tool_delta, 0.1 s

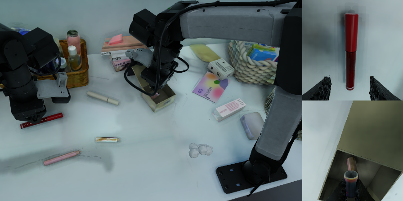R 80 507 412, -1 100 7, 55 -5 83, 12. L -245 523 298, -5 100 -2, 43 0 -90, 45. Camera 574, 11 81 57, 99 -13 0

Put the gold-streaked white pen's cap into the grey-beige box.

R489503486503503497488 L500500500500500500501
